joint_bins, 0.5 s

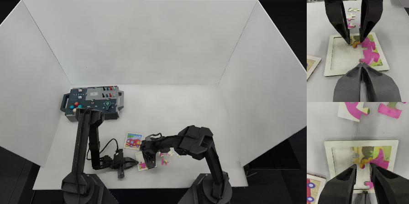R joints 57 28 30 -1 33 135, 181 5 23, -1 0 -100, -97 -23 1, 18. L joints -10 57 62 66 -79 27, 161 70 13, 12 -92 -36, -99 -13 0, 0. Camera -109 -4 1018, 56 -2 -83, -2 -100 2

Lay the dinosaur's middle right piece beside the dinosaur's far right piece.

128 131 128 128 124 128 68 128 128 128 128 128 128 0
